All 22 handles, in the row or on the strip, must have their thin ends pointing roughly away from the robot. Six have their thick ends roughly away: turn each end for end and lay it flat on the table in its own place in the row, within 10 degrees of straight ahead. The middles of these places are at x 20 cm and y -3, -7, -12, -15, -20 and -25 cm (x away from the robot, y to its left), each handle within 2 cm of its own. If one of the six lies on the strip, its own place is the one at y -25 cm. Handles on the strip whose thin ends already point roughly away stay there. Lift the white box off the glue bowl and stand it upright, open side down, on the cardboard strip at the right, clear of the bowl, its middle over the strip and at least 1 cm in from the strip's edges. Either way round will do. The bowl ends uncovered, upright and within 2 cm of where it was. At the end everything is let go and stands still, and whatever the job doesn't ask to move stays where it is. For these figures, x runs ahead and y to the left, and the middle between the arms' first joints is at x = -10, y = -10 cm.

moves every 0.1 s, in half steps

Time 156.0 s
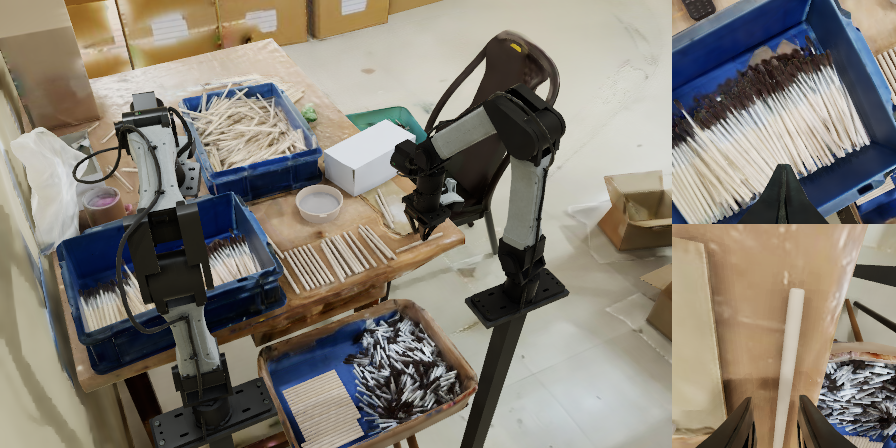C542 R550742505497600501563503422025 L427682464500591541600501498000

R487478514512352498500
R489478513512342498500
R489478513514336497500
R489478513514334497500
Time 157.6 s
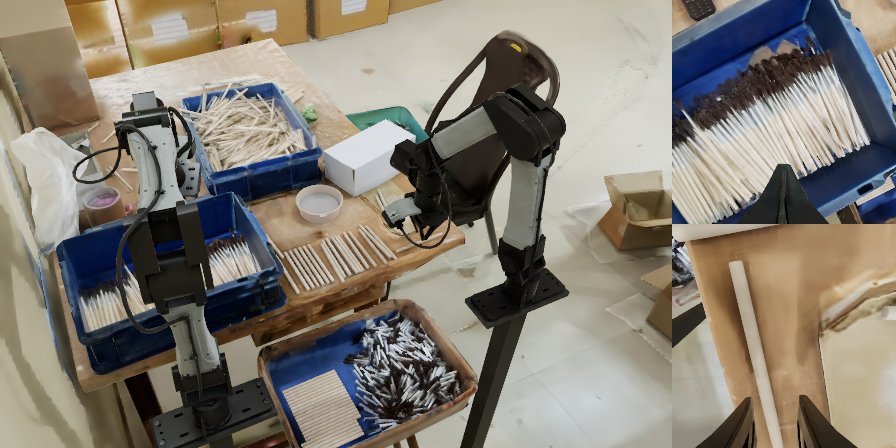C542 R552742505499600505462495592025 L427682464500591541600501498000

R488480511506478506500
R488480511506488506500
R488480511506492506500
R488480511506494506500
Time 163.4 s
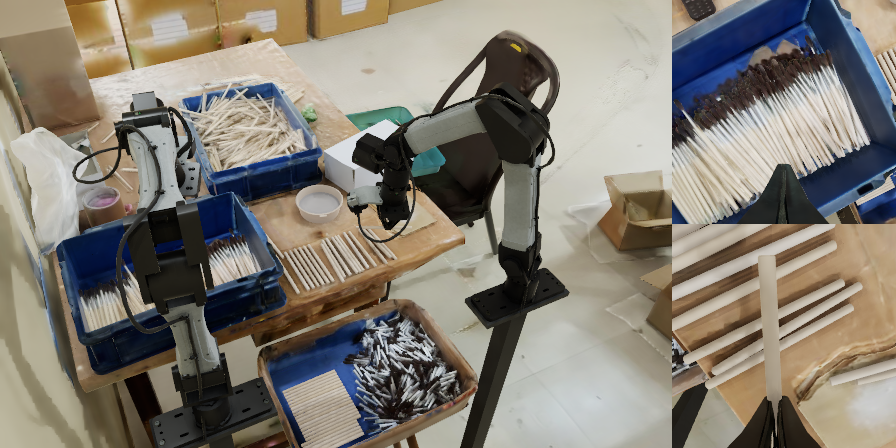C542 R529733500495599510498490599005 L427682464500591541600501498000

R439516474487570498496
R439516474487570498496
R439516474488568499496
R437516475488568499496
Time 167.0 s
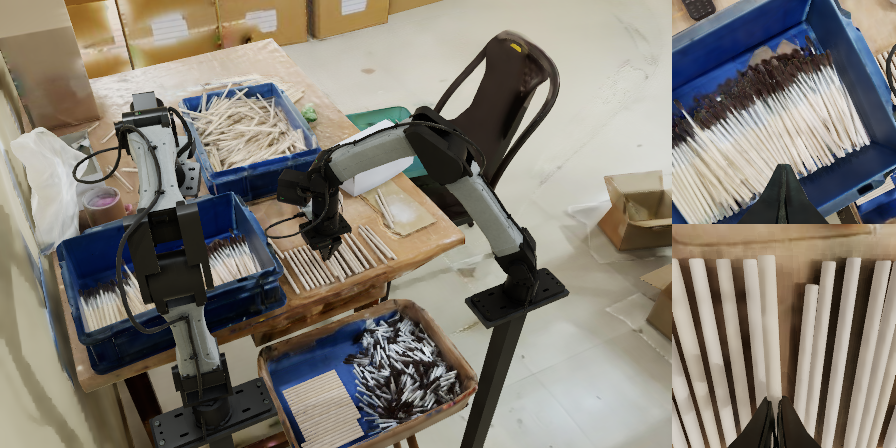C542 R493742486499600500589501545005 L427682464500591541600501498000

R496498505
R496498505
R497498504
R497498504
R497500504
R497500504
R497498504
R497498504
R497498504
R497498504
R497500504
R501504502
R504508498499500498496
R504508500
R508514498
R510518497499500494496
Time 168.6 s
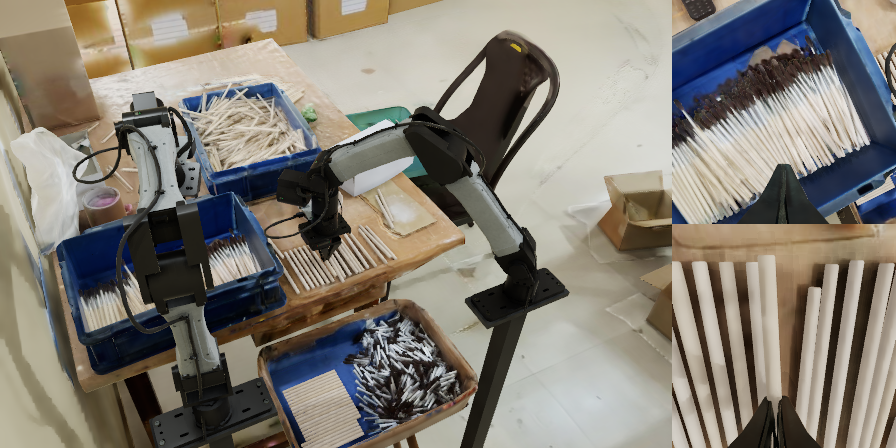C542 R493743486499600500589501545005 L427682464500591541600501498000

R510522497499500494496
R512526496498500492496
R512524496499500494496
R512520498499500494496
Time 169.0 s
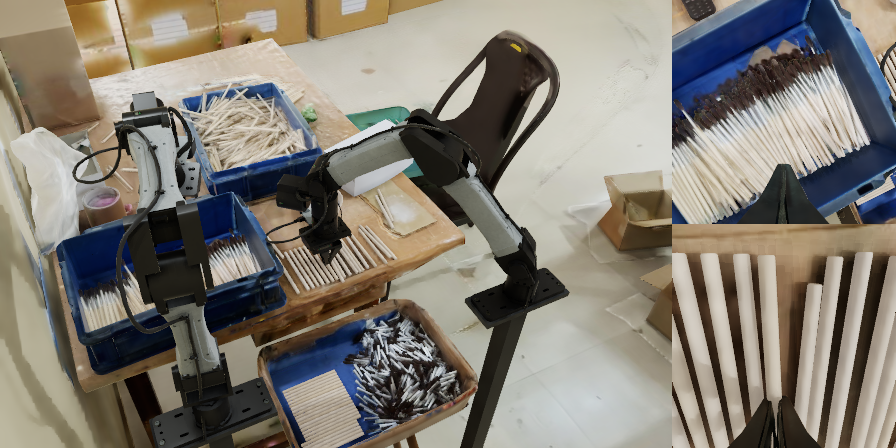C542 R494745485501600499589499545005 L427682464500591541600501498000

R510520497499500494496
R512522498499500494496
R514524497498500492496
R500500500500500500496
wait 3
R500500500500500500514
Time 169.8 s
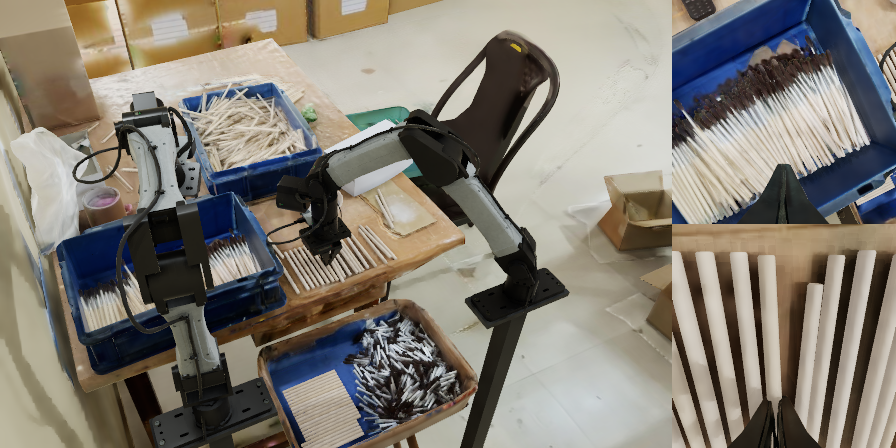C542 R494746485502600499589499545006 L427682464500591541600501498000

R500500500500500500505
hold
hold
hold
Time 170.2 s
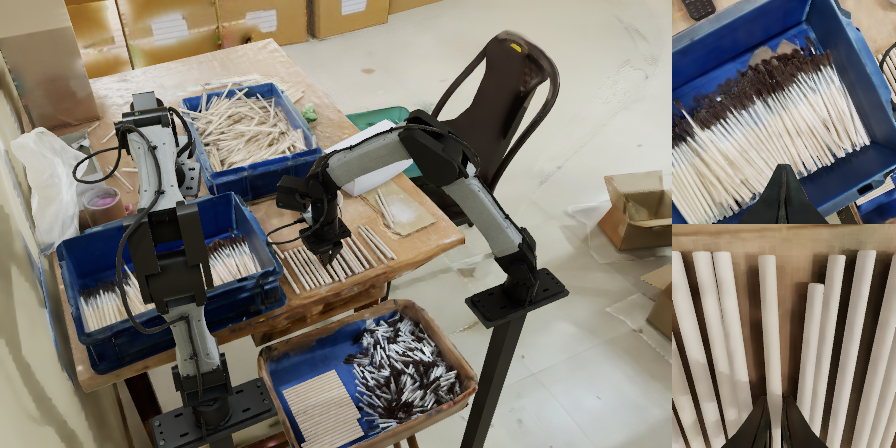C542 R494746485502600499589499545009 L427682464500591541600501498000

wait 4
R493476504501500506500
R485452506505500513500
R479424507506500520500
R473398510510500527500
R452410503508500523509
R436436495504500516509
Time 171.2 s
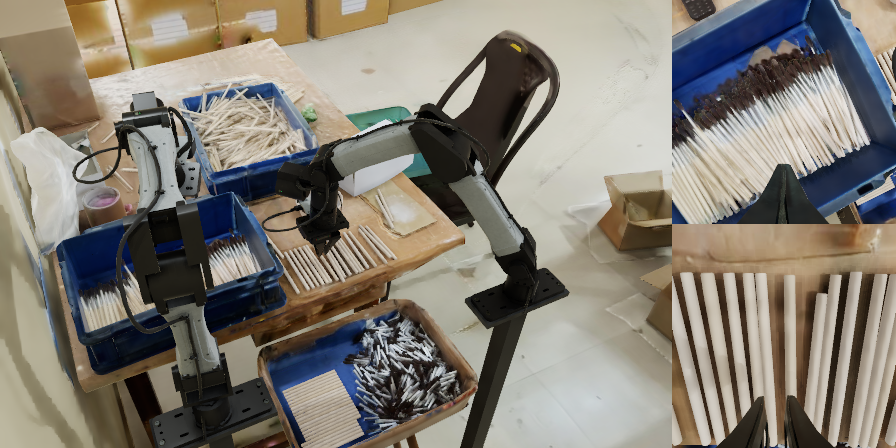C542 R489736486493600502589506545015 L427682464500591541600501498000

R449468493501500506505
R464502487
R484524486495504487500
R485522490496504488500
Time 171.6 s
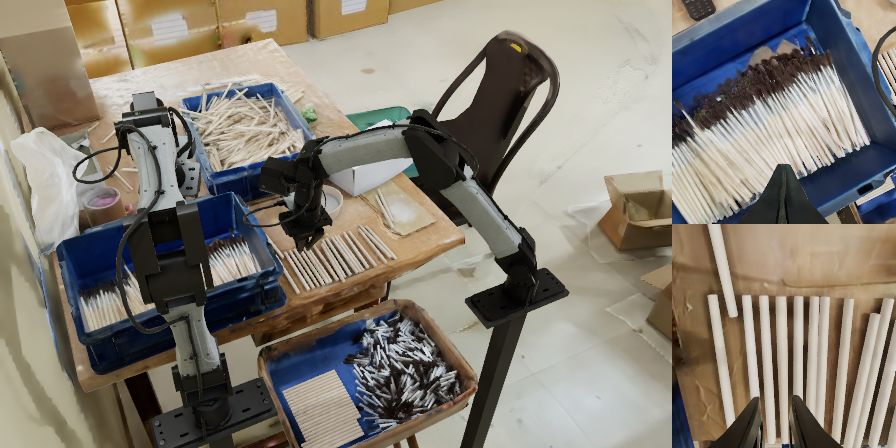C542 R480735485490599502589508545017 L427682464500591541600501498000

R495520491496502488491
R510518493497502490491
R514520497497502490495
R512522498497502490500
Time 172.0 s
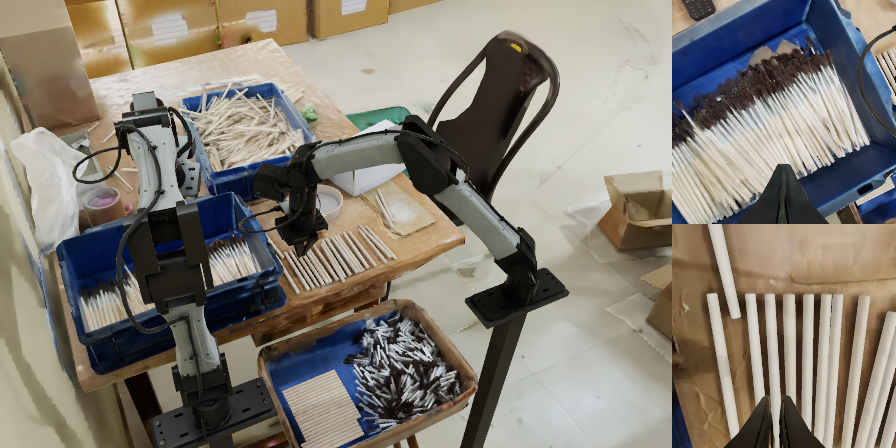C542 R479737484494600501589505544007 L427682464500591541600501498000

R512524498498500492500
R511524499498500492500
R511520499498500492500
R511520499498500492500
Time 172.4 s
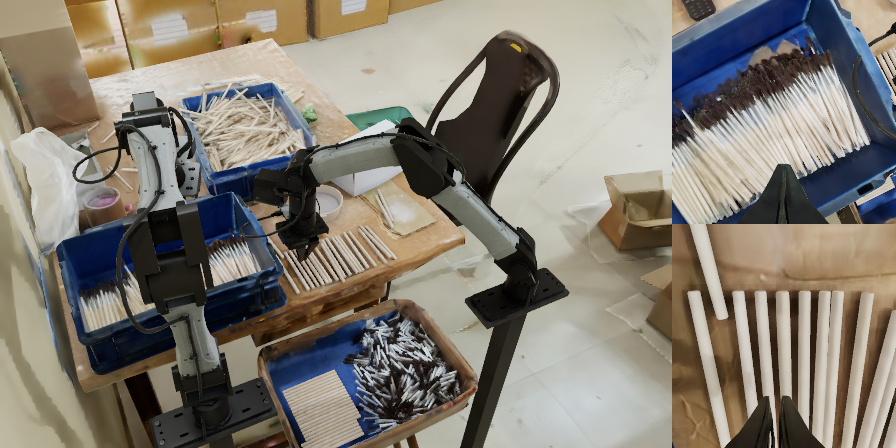C542 R480741484497600500590503544007 L427682464500591541600501498000

R511516499499500494500
R507508501
R504502500
R504502500
R504502500
R504502500
R504502500
R504502500
R504502500
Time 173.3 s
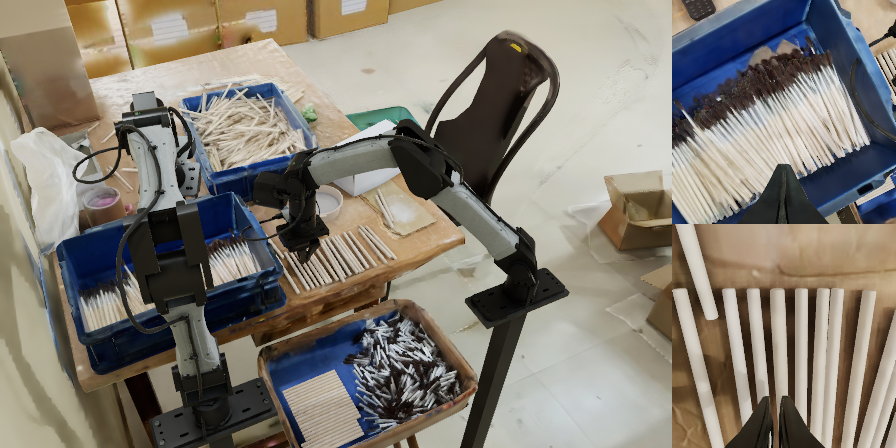C542 R481742484498600500590501544007 L427682464500591541600501498000

R504502500
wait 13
R502506499
R503510496499500498500
R503514496498500496500
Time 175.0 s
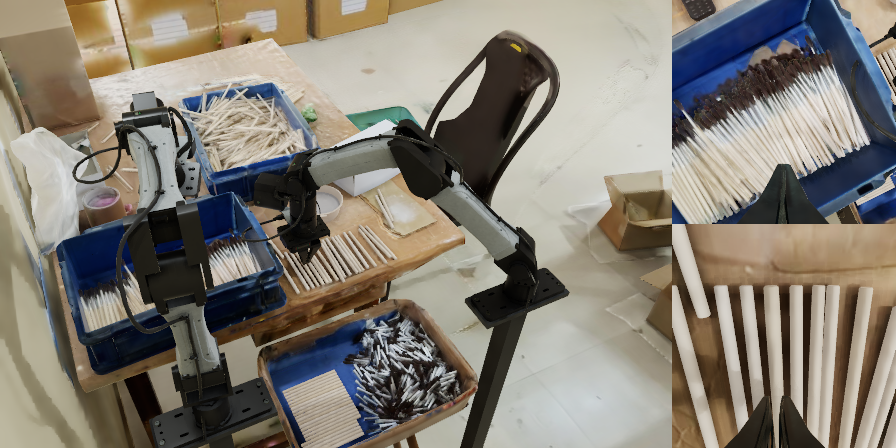C542 R482742483499600500590500544007 L427682464500591541600501498000

R501518497
R503520496498500496500
R503518496498500496500
R501518497
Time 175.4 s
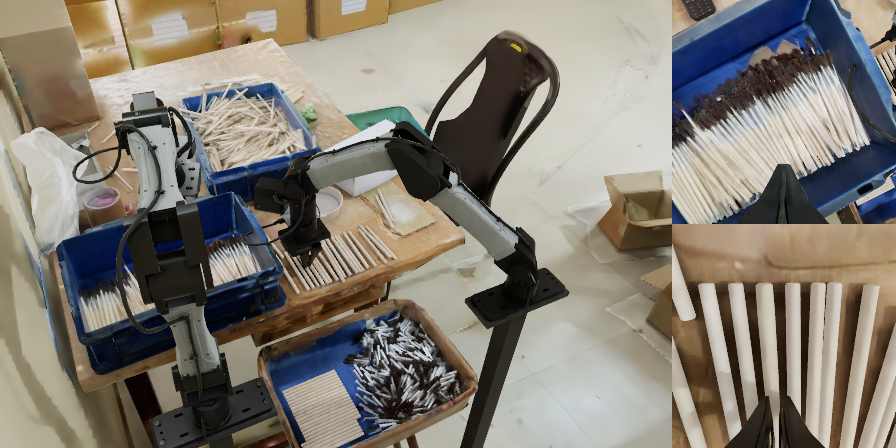C542 R483745483502600499590499544007 L427682464500591541600501498000

R503518496498500496500
R503520496
R503520496498500496500
R503520496498500496500
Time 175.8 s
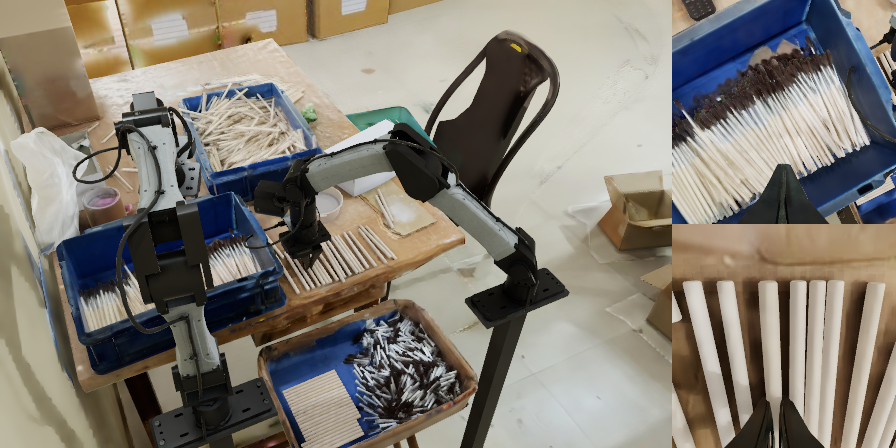C542 R483746483503600499590498544007 L427682464500591541600501498000

R500500500500500500500
hold
R500498500
hold
R500496500
R500492500
R498492501
R497490499
R497490499
R497490499501500502493
R498490501501500502493
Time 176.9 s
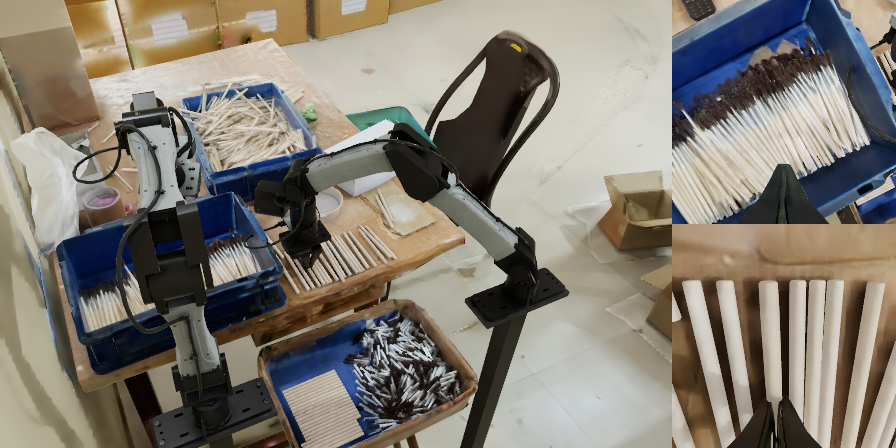C542 R483746483503600499590498544005 L427682464500591541600501498000

R498490501501500502495
R497490499501500502495
R497490499501500502496
R489462501502500508496
R482436505503500514496
R476404506505500522496
R468372508507500530496
